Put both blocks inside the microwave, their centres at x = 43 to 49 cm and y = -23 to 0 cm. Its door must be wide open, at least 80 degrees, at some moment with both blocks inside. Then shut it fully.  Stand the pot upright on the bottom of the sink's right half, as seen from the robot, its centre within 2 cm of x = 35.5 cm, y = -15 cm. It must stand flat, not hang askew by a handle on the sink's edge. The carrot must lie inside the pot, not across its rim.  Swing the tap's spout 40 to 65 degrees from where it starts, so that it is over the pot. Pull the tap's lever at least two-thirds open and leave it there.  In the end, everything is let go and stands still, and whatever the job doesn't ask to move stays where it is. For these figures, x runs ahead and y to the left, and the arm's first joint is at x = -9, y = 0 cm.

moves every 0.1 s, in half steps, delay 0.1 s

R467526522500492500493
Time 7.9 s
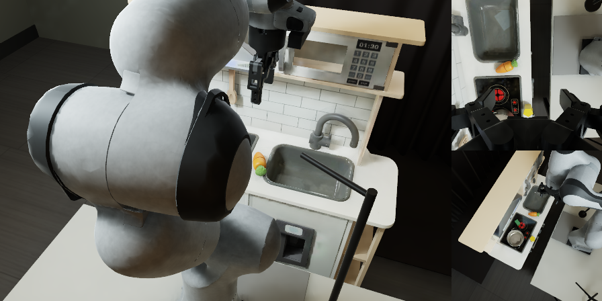C541 R525619431499600498464498407085e485563320

R432554545500486500493
R402580565500478500486
R383602575500476502492
R378610576498476502486
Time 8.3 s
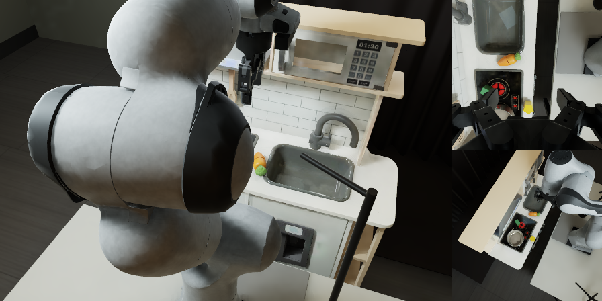C541 R518624437501600500471500404074e486562321

R380610577498478504493
R383608575498480504486
R383604575498480504493
R383604575498480504486
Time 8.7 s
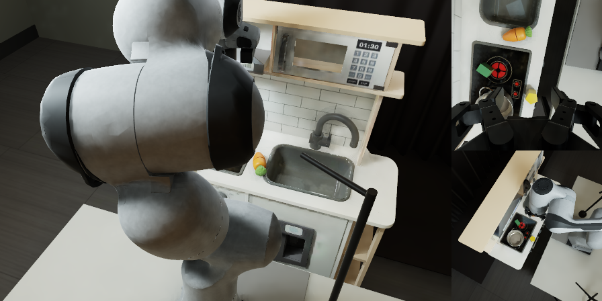C541 R499639449503600500486500401056e488558331

R381604575497480506493
R385606571497480506486
R391606570497482506493
R419614553497488506487
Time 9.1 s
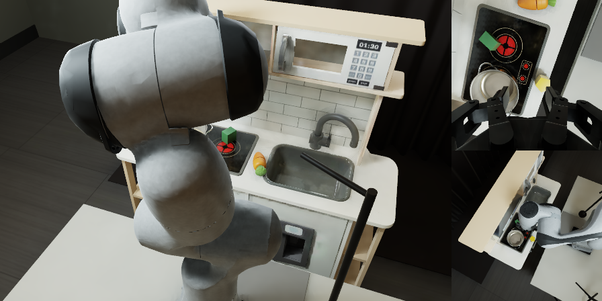C541 R483654459503600501498501400043e490556344

R445622538495494505493
R471592523496498504493
R489560511
R496530504
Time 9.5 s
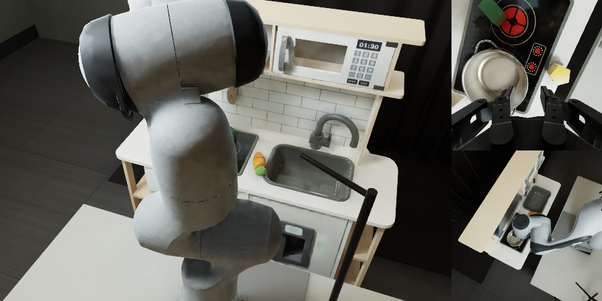C541 R476667464500600500502500400035e491555355

R498512500
R498504500
R498504500
R498506500
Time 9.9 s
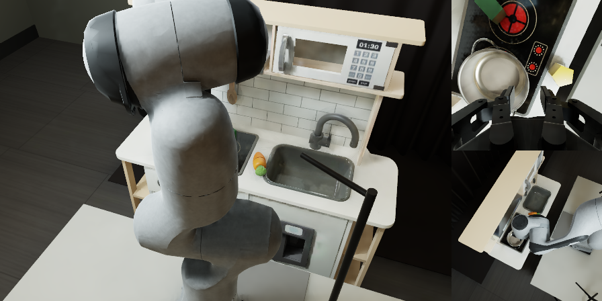C541 R476669464500600499502499400035e491555357

R498506498
R500506498
R502506498
R502506498
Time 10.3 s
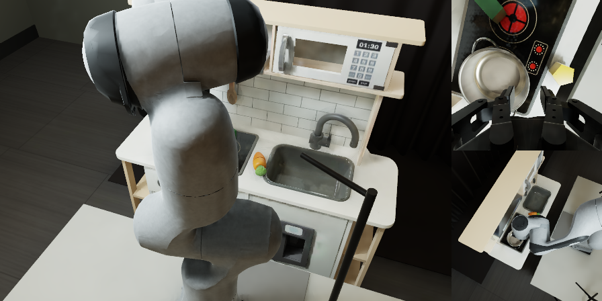C541 R476669464501600500501500400035e491555357

R502506498
R502504498
hold
hold
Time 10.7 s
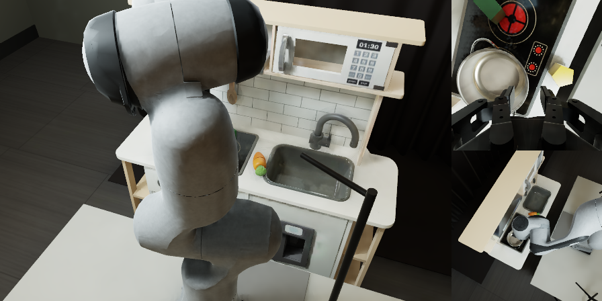C541 R476669464501600499501499400035e491555357

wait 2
R500516502
R502534500
R502548500
R500556498
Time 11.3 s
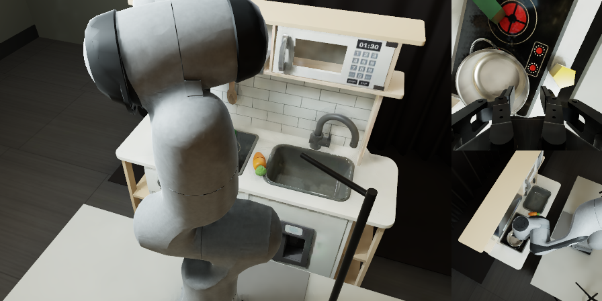C541 R476672464501600500501500400035e492555359

R500556500
R498554500
R498536502
R498520502
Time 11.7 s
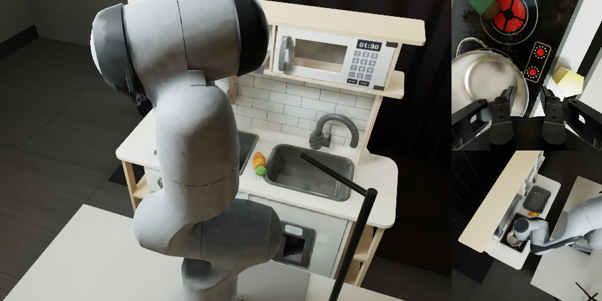C541 R476680464501600500501500400035e492555363

R498506502
hold
R498496502500502500464
R498496502500502500464
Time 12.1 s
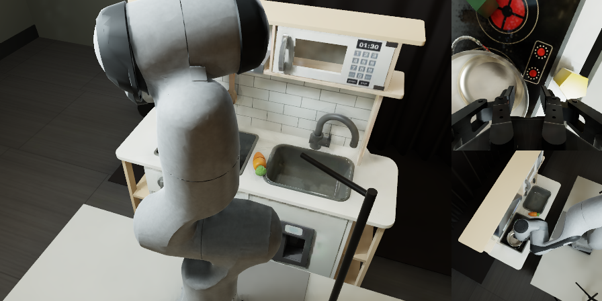C541 R476682464501600499501499400035e492556365

R500496502500500500466
R502496502500500500481
R502498498500500500492
R505502495498500500493
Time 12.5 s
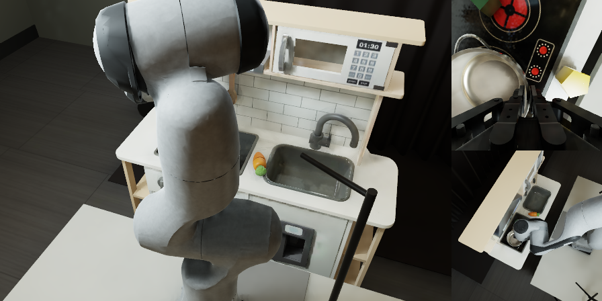C541 R476681464501600500501500400007e492556365

R505502495498500500493
R505502495
R505502495
R505502495
R505502495
R505502495
R505502495
R503502494
R503502494
R503502494
R503502494
R509470491498506500493
R515440490500510500493
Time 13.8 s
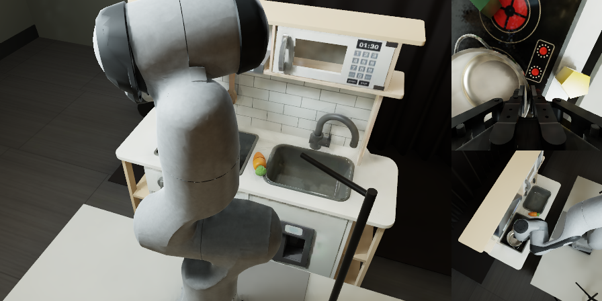C541 R476681464501600500501500400007e492555364

R523412489500516500493
R525392493504520500493
R539394494508526503493
R555402494512532503493
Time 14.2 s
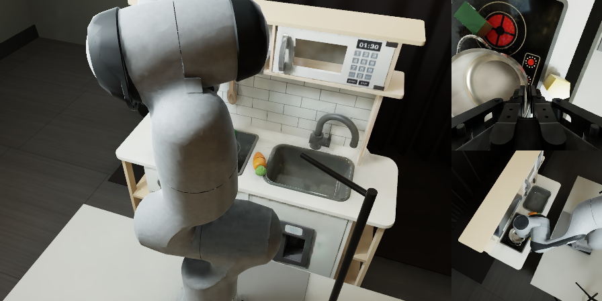C541 R482673461504600496494496400007e492555358

R582428483511540505493
R606452474513546506493
R621472464513548506493
R626480456514550504493
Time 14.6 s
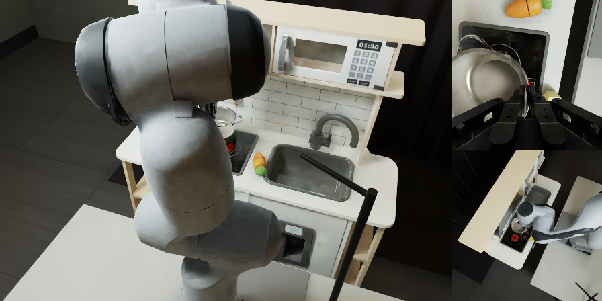C541 R497665457504600497476498403007e491555349

R628480456514550502493
R627478462516550500493
R627482466516550498493
R628486471517548496493
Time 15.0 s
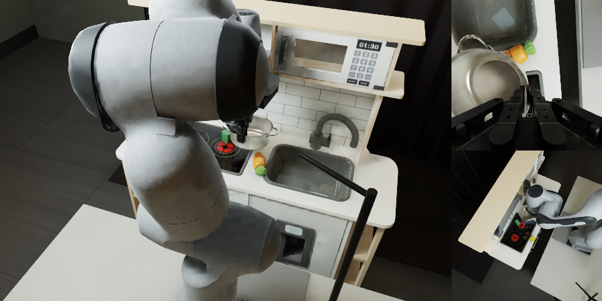C541 R521665448502600497448498414007e490555344

R624500476517548494493
R619510480515548492493
R611524483515548492493
R606536488515548492493
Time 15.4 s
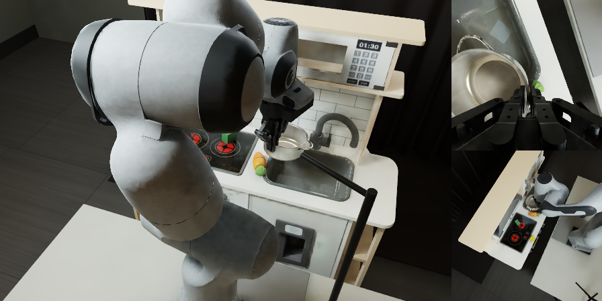C541 R540668440504600499428502430007e490555344

R606546492513548493493
R607554494511548493493
R578538507509532495493
R548520520509518495493
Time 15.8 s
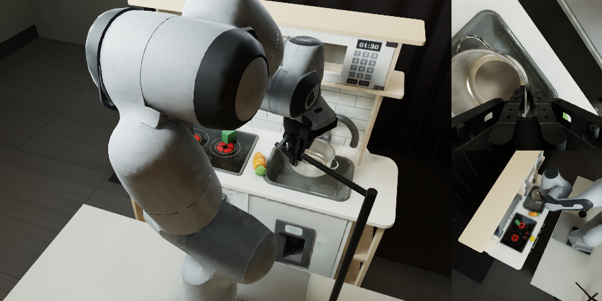C541 R552675435506600500415505447007e492555347

R523504531509508495493
R514490536509504495493
R512486536509502495493
R512484534509500495493
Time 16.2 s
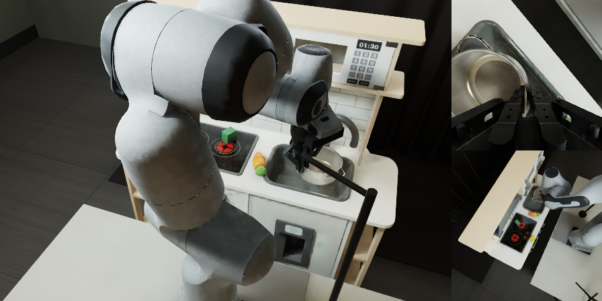C541 R556678434506600500412505452007e494555350

R508486531507500495493
R505492523
R502498514
R501502506
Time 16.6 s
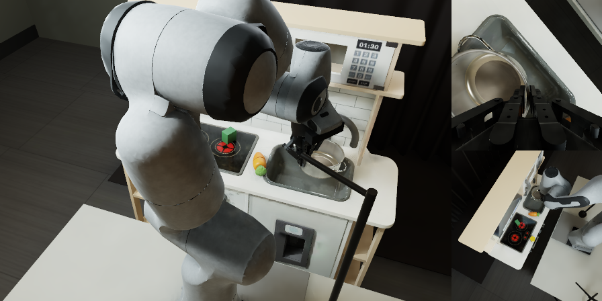C541 R557676438508600503412509452007e494555350

R502504500
R502504498
hold
hold
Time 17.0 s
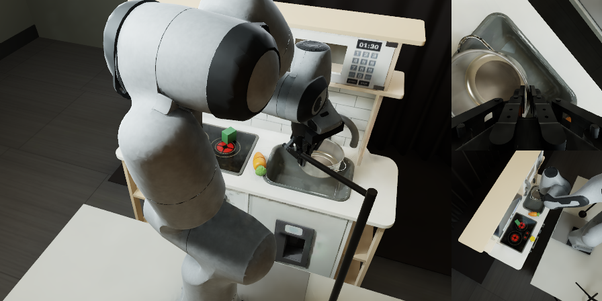C541 R557676438508600503412508453007e495555351

hold
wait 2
R500526500
R500554498
R498580496
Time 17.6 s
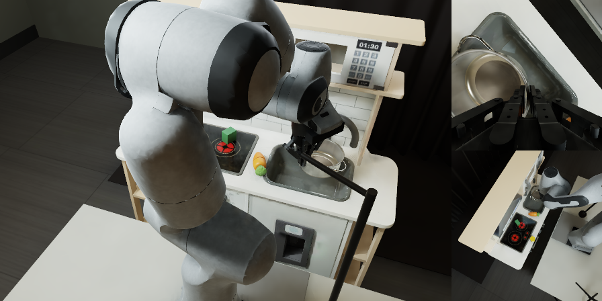C541 R557677439508600504413509452007e497555353

R497598492498500504493
R495590489
R497574490
R499556490
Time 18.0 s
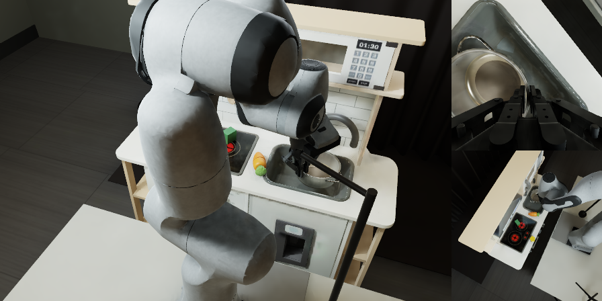C541 R557689439507600503413507452007e502555360

R499544490
R499526490
R499514490
R499504488
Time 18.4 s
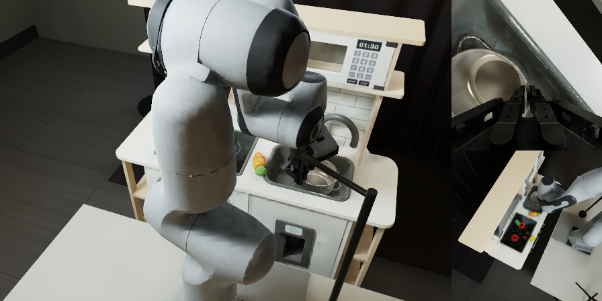C541 R557696439506600502413507451007e506556365

R499500488
R499500488
R499500488
R499500488502502498527
R499498490502502498527
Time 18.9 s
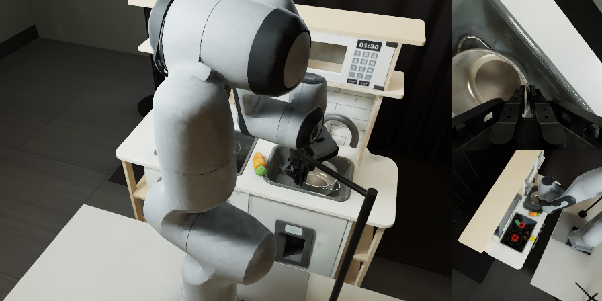C541 R557696439506600503413507452007e506556366

R499498490500502498527
R501496492500500500516
R499494494
R498494498
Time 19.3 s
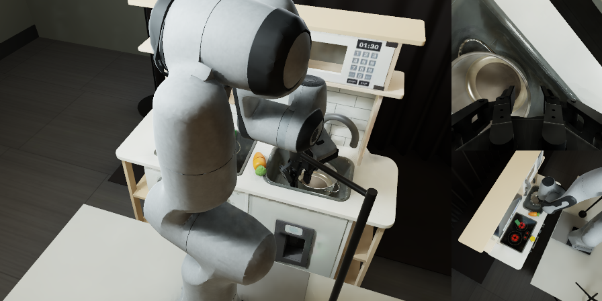C541 R557697438507600503412507453034e506556365

R496494498
R496496500
R496498500
hold
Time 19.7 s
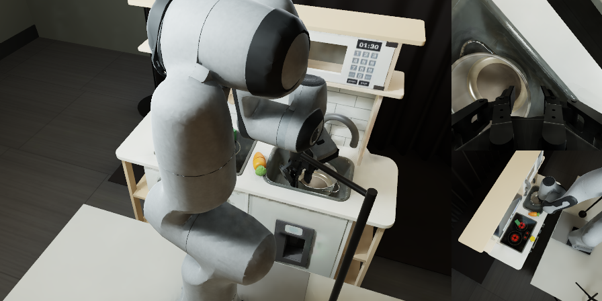C541 R557696438507600503412508453034e505556365

hold
hold
hold
hold
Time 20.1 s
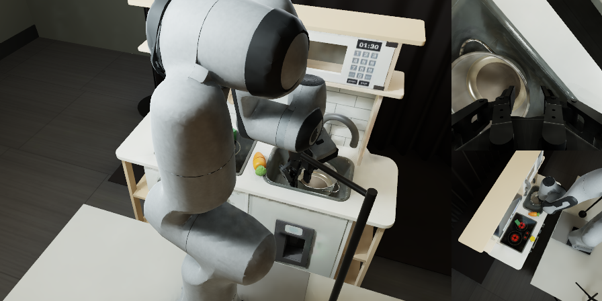C541 R557696438507600503413508452034e505556365

hold
hold
hold
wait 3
R500464502
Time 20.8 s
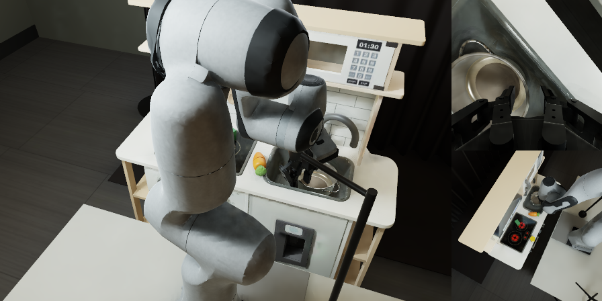C541 R557696437507600503413507452034e505556364

R502430502
R502396504500500500506
R503374506502500498506
R480384514506508501512
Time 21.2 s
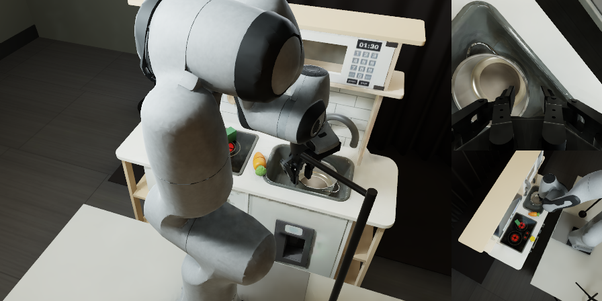C541 R557686437506600502412506452040e500555358

R459402519512518503506
R416442531517534510515
R382474543522548515509
R358498546524558517518
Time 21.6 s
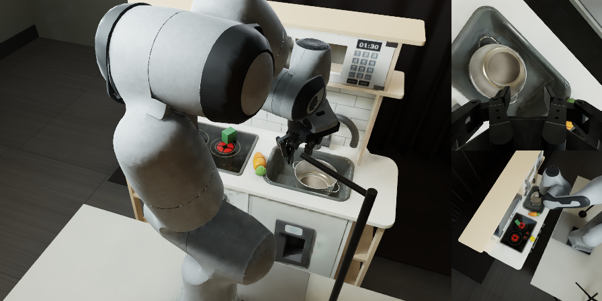C541 R551674440503600508408506461050e493555349

R348510545526564519509
R396508530519546510508
R444504512514528504500
R484498502508516499500
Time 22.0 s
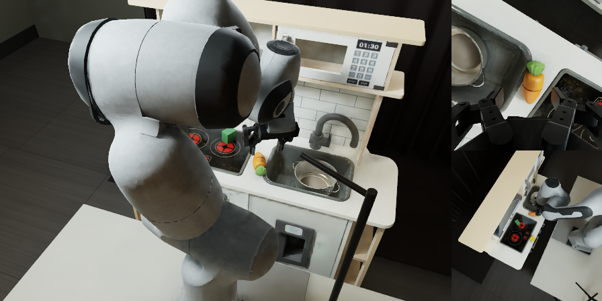C541 R531675447497599517401499485064e489555344

R500496502506512499500
R502498504506510499500
R502498504506508499500
R500500502504506498500
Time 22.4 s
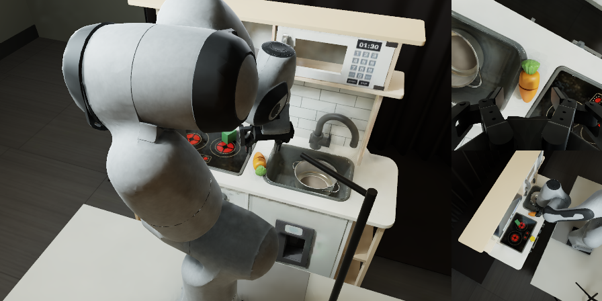C541 R530674447498598519401500489063e488556342

hold
R494498501
R496498502
hold
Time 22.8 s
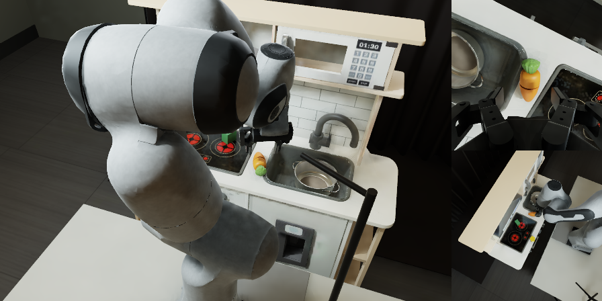C541 R530674447498598520400500491063e488556342

hold
hold
hold
R500530504498504500500
R497558510498508500500
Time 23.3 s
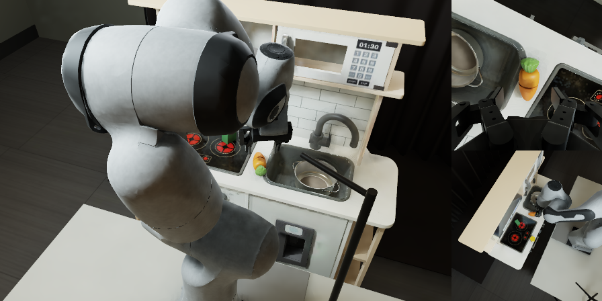C541 R530674447498598521400500492063e488556342

R496574514498508500500
R494584519498506502500
R493580523496504504500
R495572526496502504500
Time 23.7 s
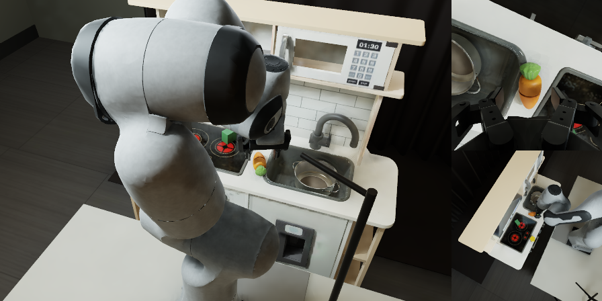C541 R530681447501598522400502495063e490555346

R495552524
R495534522
R494520519
R493512521
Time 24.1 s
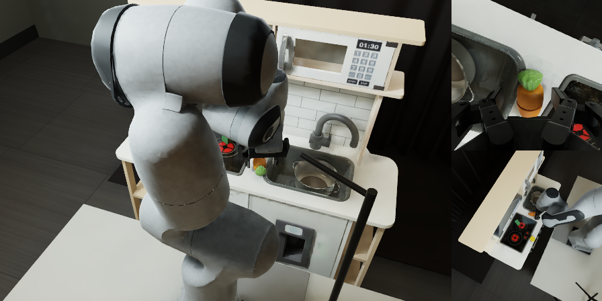C541 R529688447501598521400502496063e494555353

R496508520500500504460
R500508516500500504460
R503508508498500502460
R504506502498498502460
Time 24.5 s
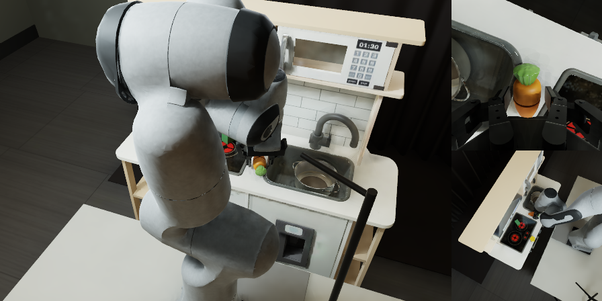C541 R529688450499598521400500496040e495555355

R502504498498498500466
R503504494498498500466
R503504492498498500466
R503504490
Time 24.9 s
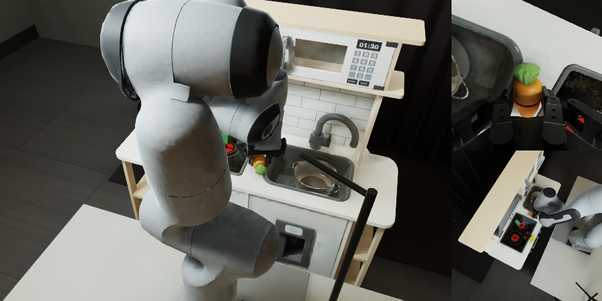C541 R529688451499598521400500496034e495555357

R503504490
R503504490
R503504490
R503504490
R503504490
R503504490
R501504490
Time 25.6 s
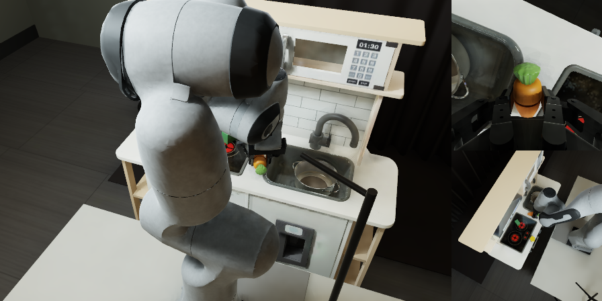C541 R529688451499598521400500496034e495555357

R501504490
R501504490
R511474489498496500490
R521442488498494500490
R544428487500486500490
R568416490502480498490
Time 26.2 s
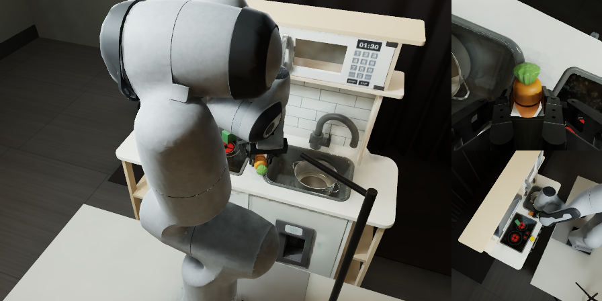C541 R530688450497598519400498493034e495555356

R598430491504468496490
R618450494504460496490
R632474493504456496490
R639492496502452496490
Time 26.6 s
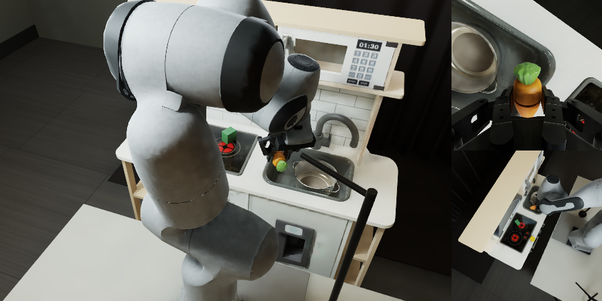C541 R546681446493598519403498475034e498555354

R643506500500452496490
R646512507500450498490
R605506514500466498490
R562496523500480500490
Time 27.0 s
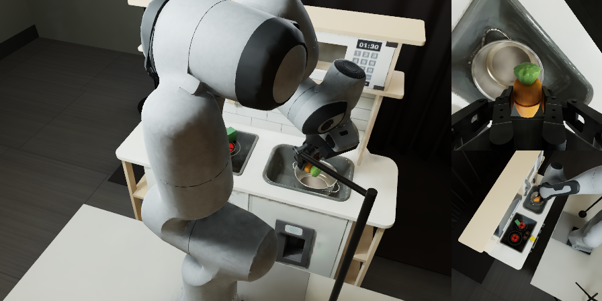C541 R566684442490598517412499452034e505555360

R523488529502492500490
R501478530
R495472526
R495470526
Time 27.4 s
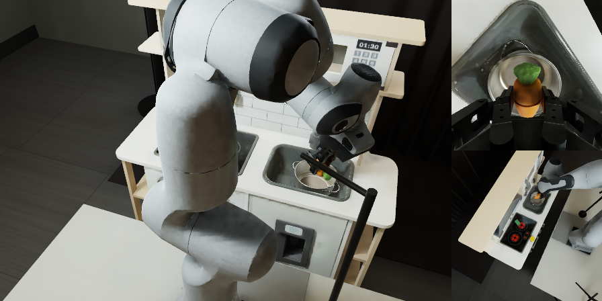C541 R570686443489598516414498449034e509556365

R495472522
R494478515
R493486505
R494492497
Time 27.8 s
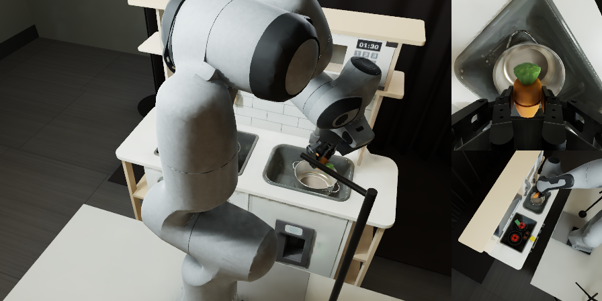C541 R570683446489598517415499448034e509556365

R497496494
R497498492
R497502492
R497504494
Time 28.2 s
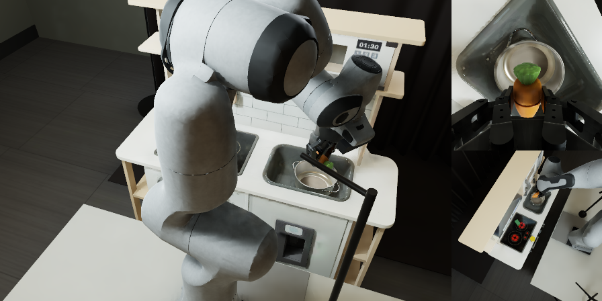C541 R570682446489598518414500449034e508556364

R495504495
R496502498
hold
hold
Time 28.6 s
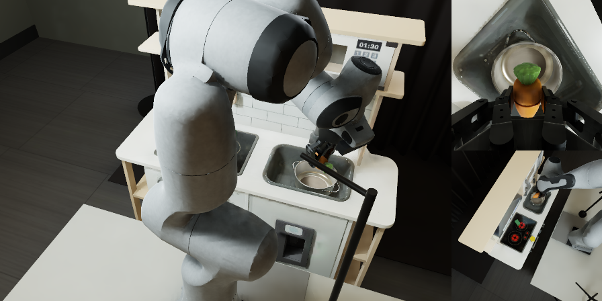C541 R569683445488598518414499449034e508556364

hold
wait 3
R502526502
R502550502
R502574504
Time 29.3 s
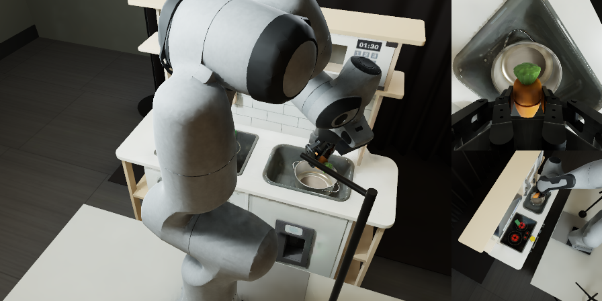C541 R569683445489598518414499450034e508556364

R503590506
R507592507
R511586509496494498490
R511574509496494498490
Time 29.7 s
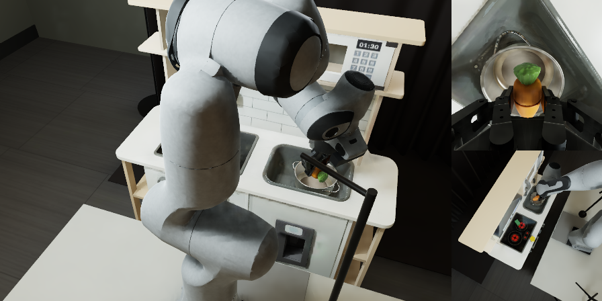C541 R567692445489598519413500451034e511557368

R511564511498494498490
R509546513500494500490
R511532513500494500490
R511522513500494500490
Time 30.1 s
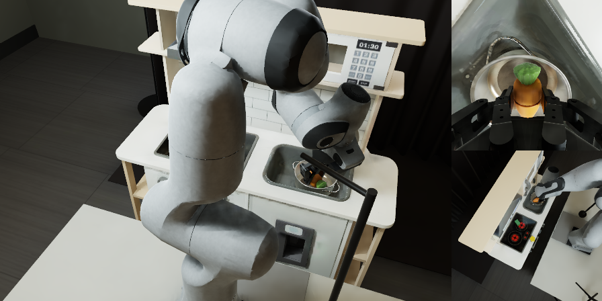C541 R567699444489598518412499452034e513559374

R510516515500494498490
R512516516500494498514
R510514515500494498510
R511516513500494500510
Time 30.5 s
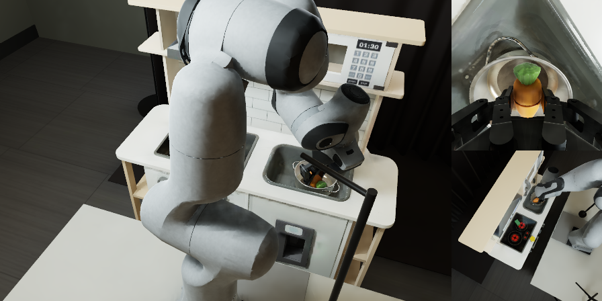C541 R567699445490598518413500451038e514559375

R511514511500496500506
R509510507
R508506503
R504500498
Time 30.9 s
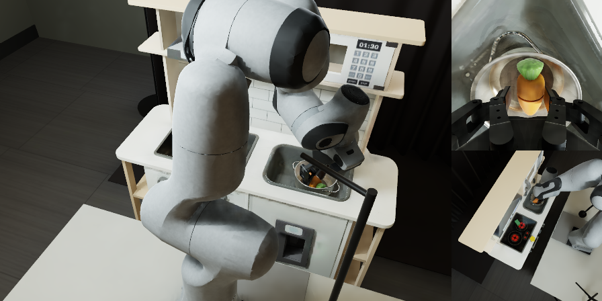C541 R568702446489598518414500449044e515560377

R502496496
R500494496
R498494498
R496494500
